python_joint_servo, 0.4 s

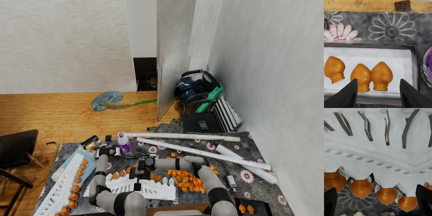R joints -57 -4 -82 -83 -34 -3 -77, 325 192 121, 0 0 -100, 8 100 0, 89. L joints -27 44 -16 -70 49 44 2, 561 447 96, 56 13 -82, 11 -99 -8, 47. Camera -60 74 1213, 69 -3 -73, -4 -100 1
right.servo_j([-0.996, -0.072, -1.433, -1.446, -0.586, -0.061, -1.344])
right.gripper.move(0.089)
left.servo_j([-0.466, 0.773, -0.280, -1.227, 0.853, 0.771, 0.032])
left.gripper.move(0.047)

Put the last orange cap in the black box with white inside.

right.gripper.move(0.090)
left.servo_j([-0.365, 0.878, -0.222, -1.425, 0.959, 0.831, 0.126])
left.gripper.move(0.087)
